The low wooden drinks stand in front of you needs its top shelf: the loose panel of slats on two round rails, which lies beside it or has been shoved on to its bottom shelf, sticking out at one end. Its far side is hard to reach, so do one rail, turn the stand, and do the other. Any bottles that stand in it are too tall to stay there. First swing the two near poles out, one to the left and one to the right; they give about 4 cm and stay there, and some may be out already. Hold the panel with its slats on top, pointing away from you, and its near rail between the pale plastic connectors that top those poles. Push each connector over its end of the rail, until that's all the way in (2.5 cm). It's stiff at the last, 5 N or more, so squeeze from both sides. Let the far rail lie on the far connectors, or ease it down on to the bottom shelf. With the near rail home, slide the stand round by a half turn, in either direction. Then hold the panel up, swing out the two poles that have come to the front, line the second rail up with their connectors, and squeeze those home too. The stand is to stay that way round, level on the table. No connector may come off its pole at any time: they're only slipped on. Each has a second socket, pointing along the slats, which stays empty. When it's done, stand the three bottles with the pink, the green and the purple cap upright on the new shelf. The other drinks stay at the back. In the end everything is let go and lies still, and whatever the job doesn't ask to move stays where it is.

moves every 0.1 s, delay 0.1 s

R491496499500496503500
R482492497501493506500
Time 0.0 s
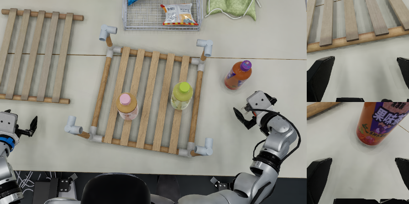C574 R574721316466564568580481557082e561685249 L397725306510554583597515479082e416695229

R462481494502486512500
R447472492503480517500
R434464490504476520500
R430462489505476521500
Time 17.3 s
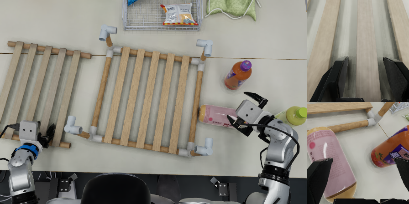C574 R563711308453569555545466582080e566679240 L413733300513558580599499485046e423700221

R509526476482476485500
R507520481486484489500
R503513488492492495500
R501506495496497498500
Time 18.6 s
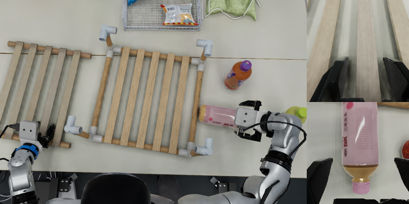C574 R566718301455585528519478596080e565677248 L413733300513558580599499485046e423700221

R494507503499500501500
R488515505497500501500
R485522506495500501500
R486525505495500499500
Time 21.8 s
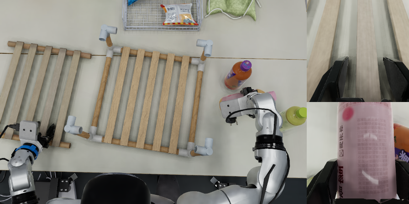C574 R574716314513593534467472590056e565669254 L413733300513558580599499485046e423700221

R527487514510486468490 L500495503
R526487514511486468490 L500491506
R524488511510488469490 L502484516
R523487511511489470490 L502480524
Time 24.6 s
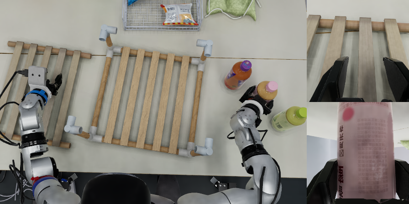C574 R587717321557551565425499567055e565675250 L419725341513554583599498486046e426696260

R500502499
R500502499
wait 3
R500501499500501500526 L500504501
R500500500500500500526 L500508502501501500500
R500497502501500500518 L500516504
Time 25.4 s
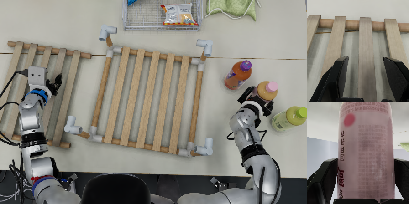C574 R587719320557553563425500567070e565675250 L418726341512554584599498487046e426696260

R500489507503500500500 L502522504502501500500
R496487501 L503521503
R492485495 L502518500
R483478485503500501500 L501510500
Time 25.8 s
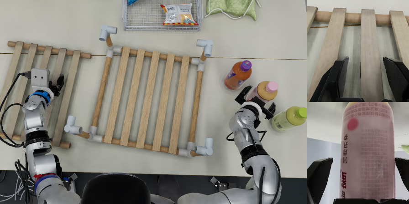C574 R587719319557553562425502567080e565674250 L419731342513552585599498486046e428696262

R476472479504500502500 L501507499
R474471480504499502500 L501505499499501501463
R475475485504499502500 L502504499499501500463
R483483493504500502500 L502500500499501500477
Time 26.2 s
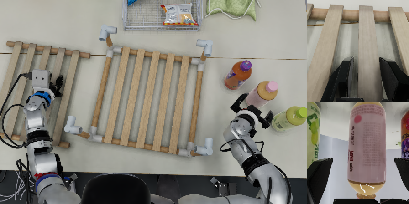C574 R581712311558553562425503566080e568668244 L418733342513552585599499486029e428696262

R491488498504500502500 L502496499499500500486
R497492502503500501500 L502489499499500500486
R499493502 L501482500500500500486
R499494503 L499480501
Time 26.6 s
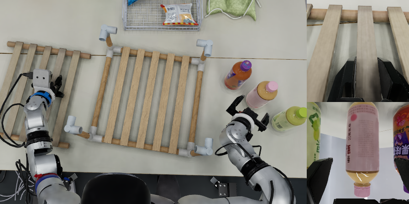C574 R577710309557553563425501566080e568666243 L419732341513554583599499485024e428696262

R499494503 L499479503
R499495503 L498486502
R499495503 L498491501
R500497502 L498494501
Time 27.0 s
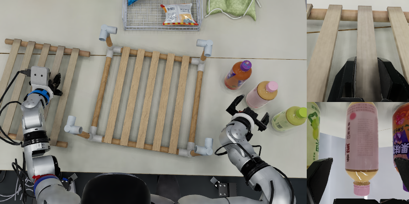C574 R577709309557552564425501566080e568666243 L419728342513554583599499485024e427696261

L497495502
L497495502
L497495502
L499494502
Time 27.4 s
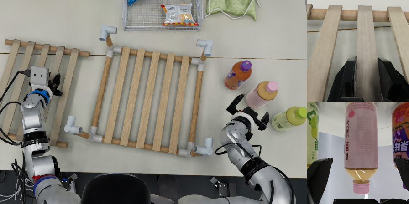C574 R577709310557552564425500566080e568666243 L419727341513554583599499486024e426696261

L499496502
L500497502
hold
hold
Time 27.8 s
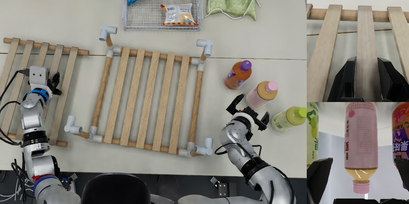C574 R577709310557552564425500566080e568666243 L419726342513552584599499486024e425695261

hold
Le489491497
Le479479497
L502501499e475470499
L508507498498501497490e482467504
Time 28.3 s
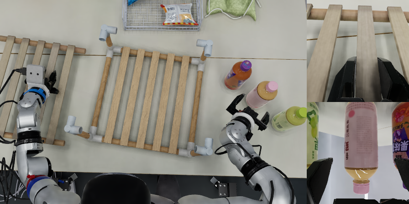C574 R577709310557552564425500566080e568666243 L418724343512551585599501486024e422691261

L502511495497500498490e487465509
L487509494497495501490e492462513
L473506493498491503490e494470509
L463502494500488504490
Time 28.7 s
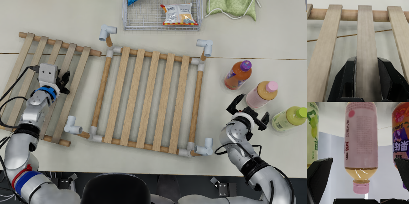C574 R577709310557552564425500566080e568666243 L428727343523553582597497475024e419682264

L464494498502488503490
L472483506505491502490
L482484506505494501490
L491492503503497500490
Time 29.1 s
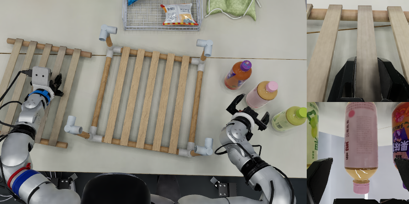C574 R577709310557552564425500566080e568666243 L420726342514552584599500484024e418678265

L496500499
L498505497
L499505497
L499503497
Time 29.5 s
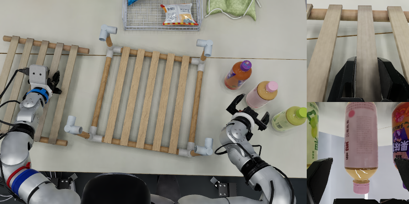C574 R577709310557552564425500566080e568666243 L419726342513551585599499485024e418678265

L499501499
hold
hold
hold
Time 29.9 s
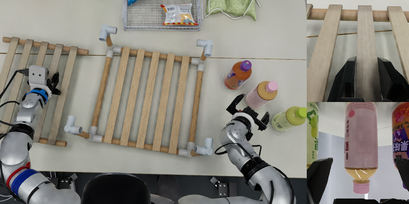C574 R577709310557552564425500566080e568666243 L419726342513552585599500485024e418677265

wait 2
R499498501500503503500 L502495504501500500490
R498497501499506507500 L504490508503500500490
R496494503498512514500 L507477517507500499490
R495494503496516519500 L510468524510500499490
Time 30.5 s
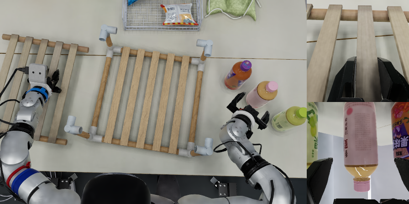C574 R577707310557554562428496570080e568665244 L420723344513550586599500485024e418677266

R493494504496519524500 L512456529514499498490
R492495503496520526500 L514452530516498498490
R491496502497521528500 L518450528516498498490
R491496501498521528500 L524450526516499498490
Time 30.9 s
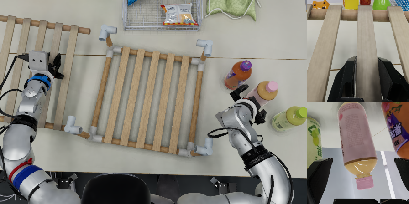C574 R575703313552572546453479586080e567666249 L425707355513533593599499486024e421674270

R491498500499520529500 L531453520515500498490
R490498500500519529500 L539457516514501498490
R489499499502518529500 L549465509511503498490
R488499499504518530500 L555470506509503498490
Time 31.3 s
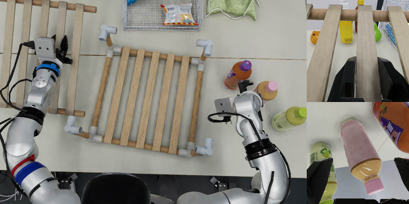C574 R573703312537586536479470593080e566666251 L434695360512520597599499488024e423672273

R488500497505517530465e502495495 L559478501506504498490
R487503495505516531465e503495491 L562483499505504499490
R486504492506515531478 L562488497504504499490
R485507491508514532500 L563492496503504500490
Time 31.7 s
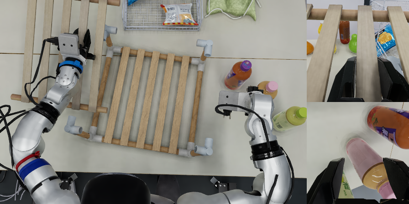C574 R570703311514593535511463592048e567666249 L453689361515514598599498485024e428672276

R485503491510512531500 L563494493502504501490
R483501492512509531500 L560494492502503501490
R482499491514507531500 L561495488501504501490e526506510
R481499490515506532500 L560494486502504501490
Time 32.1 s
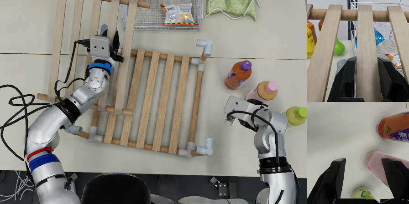C574 R567710303484589543543467584047e568669238 L477688358520513597598498481024e438673280

R480501485515505533500 L558490483502504500490
R481499484515504532500 L558489481503505500490
R482500478514503532500 L557488477502505500490
R482501475514502532500 L556488474503505500490
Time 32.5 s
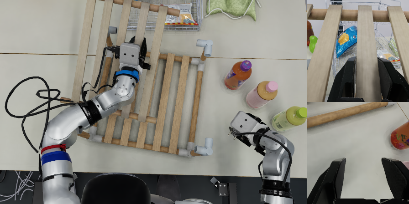C574 R562713297460573555559474577047e567676228 L494687352523512597597498477024e447674282

R482501469512502532500 L553490469502505501490
R482500466511502532500 L551492465502506501490
R481496463510502532500 L544496459501506501490
R480494461510503533500 L540500453501506502490
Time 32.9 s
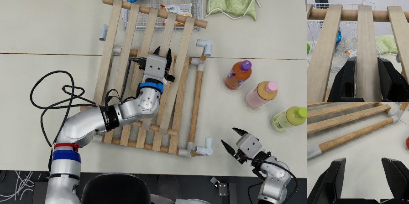C574 R556715286440545566570489571047e560686217 L511685342527512595596497473024e456674283

R479488460510505533500 L529507449500505502490
R479482460510506532500 L521514447499504503490
R481480464509506528500 L512525452495502503490
R483478470508506524500e481492473 L508533457492501504490
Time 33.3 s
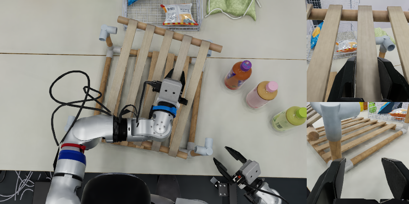C574 R548712271434509575575512565047e550690207 L520690324529516594595500470024e460678281

R488484481506504515500e490489482 L504539470489499504490
R491489488504502510500 L502543481488497504490
R494494496502501505500 L498543492488495503490
R496497496500501503500 L494543499488494502490
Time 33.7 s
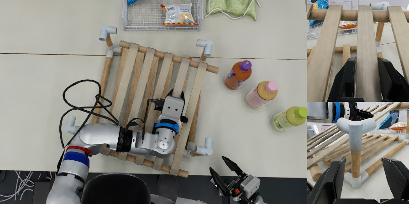C574 R546708267437497577576518563047e546689202 L519705317523532592597501475024e462684279

R497499497 L491537506490495501490
R497499497 L490533509491496501490
R497500497 L490526511493497501490
R497500497e505492498 L488522512495497500490
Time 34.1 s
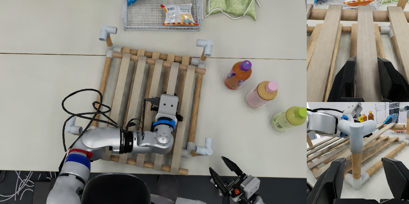C574 R545708266437497578576519562047e547688201 L514718321515542589599501483024e462688276

R498500498e506492499 L492518509497498500490
L495516507
L500514502
L505513497
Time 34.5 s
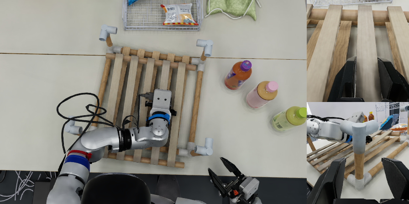C574 R545708266437496578576520562047e547687201 L509724326511545589599501488024e461690275

L507509495
L508506495
L507503496
Re506494501 L508501495
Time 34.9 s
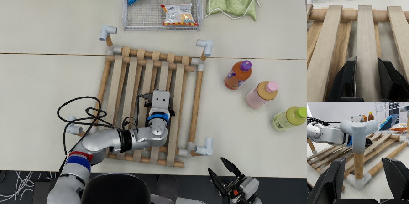C574 R545708266437496578576520562047e548686201 L509727326511545589599500488024e462691274

Re506494501 L507500495
L507500495
L507500495
L507500495
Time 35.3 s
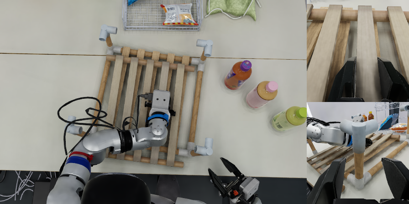C574 R545708266437496578576520562047e549685201 L509727326511545589599500487024e462691274

L505501495
L504501496
L503501497
L501500499
